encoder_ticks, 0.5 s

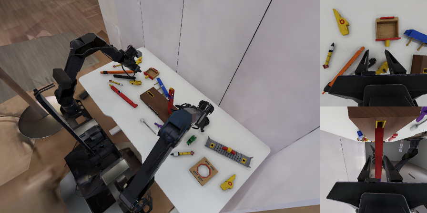R joints 8 141 -95 25 64 111, 434 -118 119, 1 90 -43, -100 1 0, 35. L joints -6 128 -73 0 7 -9, 485 298 78, 56 6 -83, 8 -100 -2, 47. Camera 30 -471 900, 37 43 -82, 76 -65 0
2139,3651,968,2335,2775,3306,35,1974,3501,1219,2046,2126,1946,47

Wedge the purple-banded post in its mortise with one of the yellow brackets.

2139,3651,968,2335,2775,3306,36,2075,3594,1040,2169,2113,1933,47
